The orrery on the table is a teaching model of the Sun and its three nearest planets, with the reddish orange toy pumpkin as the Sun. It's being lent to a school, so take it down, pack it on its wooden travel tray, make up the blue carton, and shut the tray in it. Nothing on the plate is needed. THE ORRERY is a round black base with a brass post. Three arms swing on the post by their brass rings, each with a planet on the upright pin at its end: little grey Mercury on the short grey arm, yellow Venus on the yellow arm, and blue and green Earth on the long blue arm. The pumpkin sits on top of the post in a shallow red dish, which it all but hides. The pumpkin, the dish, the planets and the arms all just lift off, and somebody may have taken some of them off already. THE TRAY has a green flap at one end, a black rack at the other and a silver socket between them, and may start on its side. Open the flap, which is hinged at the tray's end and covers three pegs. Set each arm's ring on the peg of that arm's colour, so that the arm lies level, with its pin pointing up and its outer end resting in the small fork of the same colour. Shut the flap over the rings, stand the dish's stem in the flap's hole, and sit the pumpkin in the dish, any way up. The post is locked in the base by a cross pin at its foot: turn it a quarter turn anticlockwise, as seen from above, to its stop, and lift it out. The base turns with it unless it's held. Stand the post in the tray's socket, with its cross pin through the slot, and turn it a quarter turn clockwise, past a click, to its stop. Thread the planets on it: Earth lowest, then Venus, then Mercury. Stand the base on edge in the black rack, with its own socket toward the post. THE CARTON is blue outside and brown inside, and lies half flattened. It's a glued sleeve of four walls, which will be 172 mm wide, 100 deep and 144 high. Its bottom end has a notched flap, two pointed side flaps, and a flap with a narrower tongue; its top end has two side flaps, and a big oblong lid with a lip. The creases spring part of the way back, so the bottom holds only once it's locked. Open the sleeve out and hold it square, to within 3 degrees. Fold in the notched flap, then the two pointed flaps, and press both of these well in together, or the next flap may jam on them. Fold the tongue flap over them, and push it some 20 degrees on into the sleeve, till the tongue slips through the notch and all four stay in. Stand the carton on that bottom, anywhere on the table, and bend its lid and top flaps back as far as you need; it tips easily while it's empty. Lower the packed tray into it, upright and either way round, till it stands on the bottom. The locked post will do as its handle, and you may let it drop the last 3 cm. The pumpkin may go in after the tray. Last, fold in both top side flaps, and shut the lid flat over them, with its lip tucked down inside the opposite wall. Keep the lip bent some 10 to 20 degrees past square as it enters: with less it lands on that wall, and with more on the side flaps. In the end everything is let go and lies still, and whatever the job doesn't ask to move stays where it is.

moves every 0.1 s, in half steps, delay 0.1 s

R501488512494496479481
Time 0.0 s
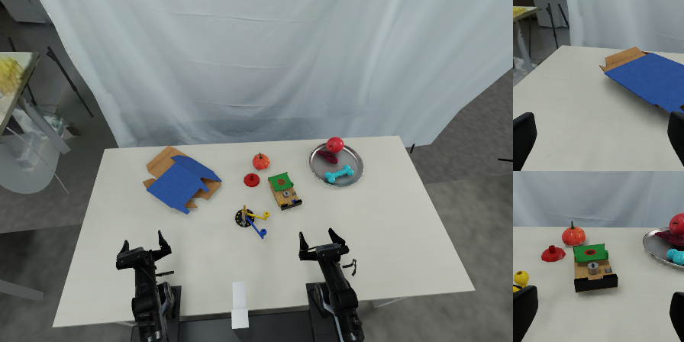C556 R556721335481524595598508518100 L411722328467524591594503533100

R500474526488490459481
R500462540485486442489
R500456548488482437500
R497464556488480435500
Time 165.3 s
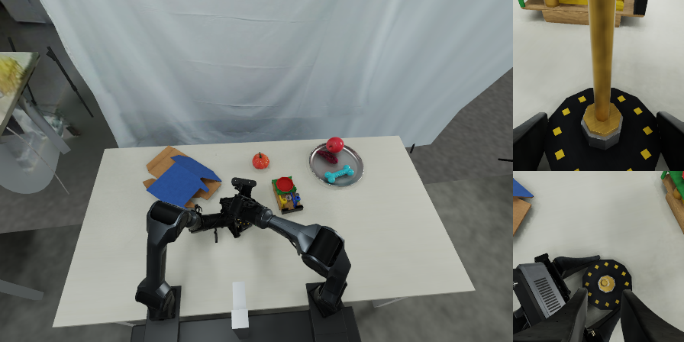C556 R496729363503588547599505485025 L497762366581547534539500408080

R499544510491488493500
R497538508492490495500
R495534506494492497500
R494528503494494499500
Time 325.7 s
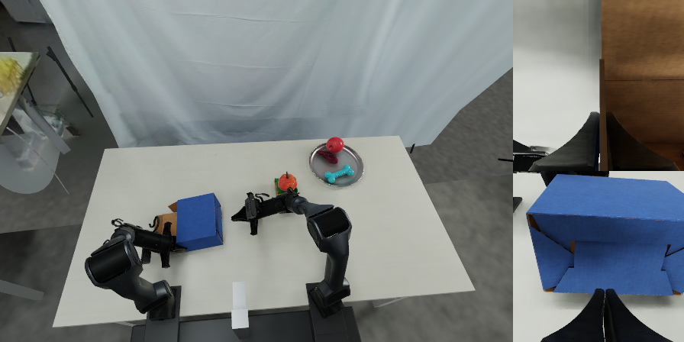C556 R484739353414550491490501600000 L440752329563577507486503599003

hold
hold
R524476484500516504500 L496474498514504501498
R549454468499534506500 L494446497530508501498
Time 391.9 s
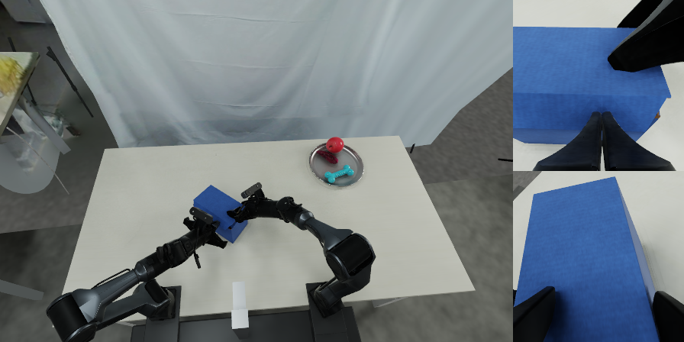C556 R487726357426561528561543567073 L471724341540565565585500447000

R500490500 L480496478476502516500
R502488502 L482496480472504516500
R504488504 L481498486468504519500
R504490504 L481496486464506523500
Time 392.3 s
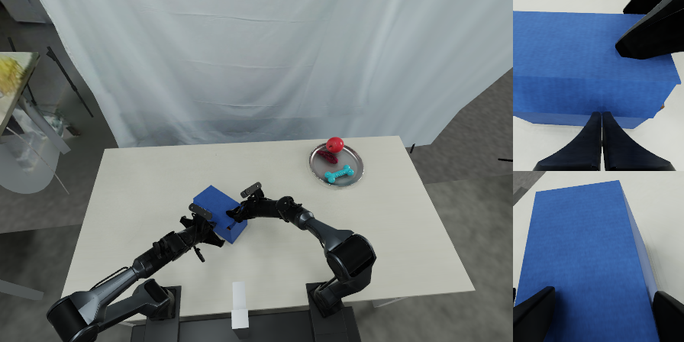C556 R486725356425561528560544567073 L468722341534576555585500447000

R504494504 L484498482462506525500
R504496504 L488500481468506519500
R505498507 L488500481468506519500
R505498507 L486498481466506519500
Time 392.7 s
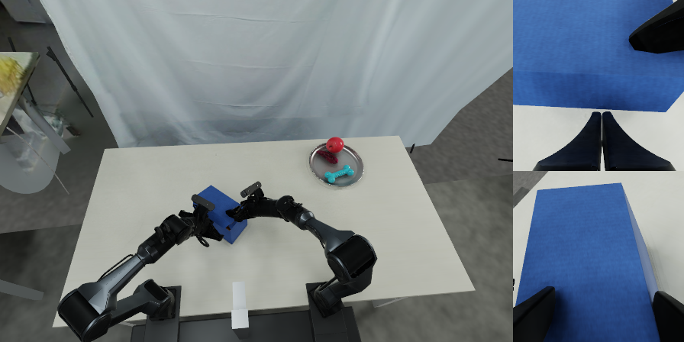C556 R486724356425561527560544566073 L466720341525587542585501447000

R505498507 L488498481470506515500
R503498506 L494500479479506510500
R503500506 L498504480488506505500
R505502507 L500504482492504501500
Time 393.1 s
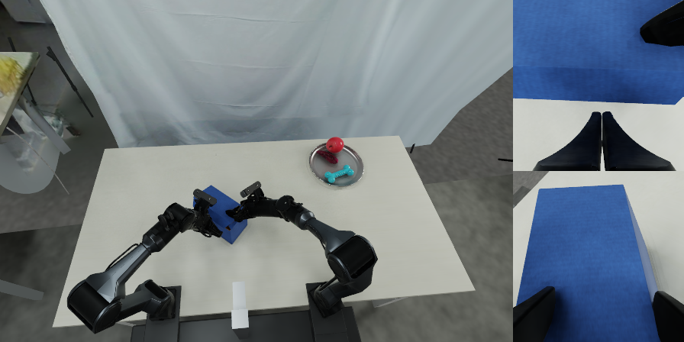C556 R486723356425561527560543567073 L464720340520593532584501446000

R504502504 L502502482494504499500
R504502502 L502502482494504499500
R502504502 L501502486494504499500
R502504502 L501500490
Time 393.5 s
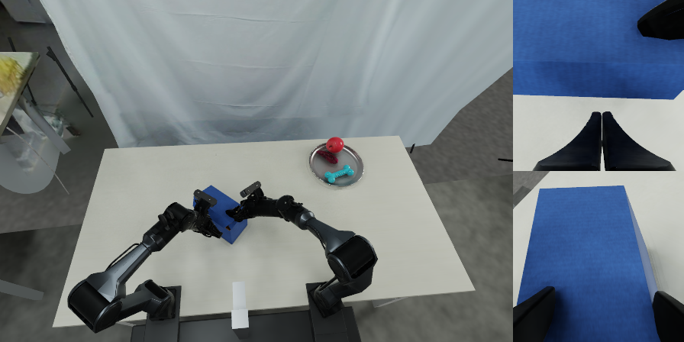C556 R486723356425560527560543567073 L464720339520593530583500445000

R502504502 L501498494
R502504502
R504504502
R502504502
